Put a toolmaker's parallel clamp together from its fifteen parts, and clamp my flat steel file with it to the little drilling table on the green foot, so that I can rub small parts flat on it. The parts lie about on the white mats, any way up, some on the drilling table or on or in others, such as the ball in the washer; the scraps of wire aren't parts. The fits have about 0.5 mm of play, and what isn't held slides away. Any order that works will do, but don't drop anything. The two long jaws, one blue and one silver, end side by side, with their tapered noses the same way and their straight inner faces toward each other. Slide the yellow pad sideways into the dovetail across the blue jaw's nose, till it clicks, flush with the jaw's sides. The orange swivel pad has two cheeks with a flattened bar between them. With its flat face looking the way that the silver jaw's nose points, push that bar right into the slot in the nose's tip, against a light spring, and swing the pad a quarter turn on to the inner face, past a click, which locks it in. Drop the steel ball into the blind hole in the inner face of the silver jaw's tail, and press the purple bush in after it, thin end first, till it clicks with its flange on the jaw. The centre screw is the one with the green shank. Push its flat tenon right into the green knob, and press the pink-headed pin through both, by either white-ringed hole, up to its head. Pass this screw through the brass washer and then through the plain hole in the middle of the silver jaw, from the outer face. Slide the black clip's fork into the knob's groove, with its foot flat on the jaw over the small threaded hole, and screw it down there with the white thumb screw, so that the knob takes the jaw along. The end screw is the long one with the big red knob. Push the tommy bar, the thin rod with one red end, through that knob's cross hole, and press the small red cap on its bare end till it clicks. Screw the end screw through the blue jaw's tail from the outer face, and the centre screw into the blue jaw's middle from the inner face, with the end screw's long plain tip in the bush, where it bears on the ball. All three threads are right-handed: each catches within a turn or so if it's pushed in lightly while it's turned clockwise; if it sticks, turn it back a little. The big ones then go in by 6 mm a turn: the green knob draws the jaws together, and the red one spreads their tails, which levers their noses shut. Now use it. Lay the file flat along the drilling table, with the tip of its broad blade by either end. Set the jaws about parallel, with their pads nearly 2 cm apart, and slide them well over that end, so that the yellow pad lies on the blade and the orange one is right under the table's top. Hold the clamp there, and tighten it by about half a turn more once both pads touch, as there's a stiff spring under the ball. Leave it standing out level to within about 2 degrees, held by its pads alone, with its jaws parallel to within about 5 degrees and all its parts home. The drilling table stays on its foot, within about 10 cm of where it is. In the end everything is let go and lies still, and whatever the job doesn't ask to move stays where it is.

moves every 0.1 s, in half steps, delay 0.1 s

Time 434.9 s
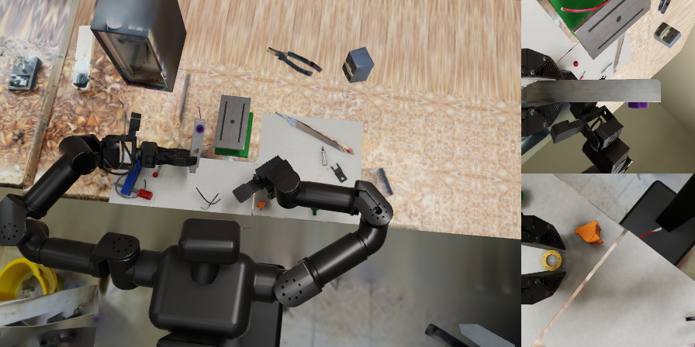C574 R506857336500600500446500584028e579777297 L448806351596528500520433428026e334783289

R500488500 L486494499523506497490
R500476500 L492500498513502499490
R499470504 L496500499509502498490
R501468504 L494500499509502498490
